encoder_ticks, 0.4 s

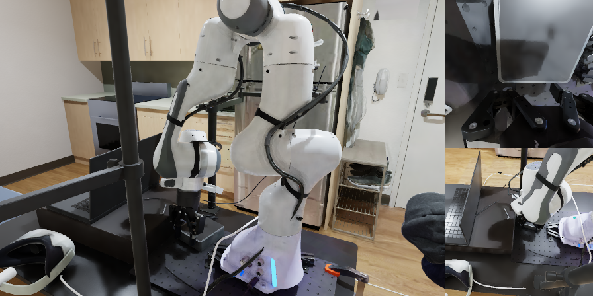R joints 118 8 60 -169 39 169 -119, 298 0 31, -1 22 -98, -97 23 6, 65. Camera -149 623 574, 43 -85 -30, -89 -45 0
3387,2133,2731,127,2492,3972,700,65

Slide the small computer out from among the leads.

3334,2106,2681,119,2487,3935,682,64
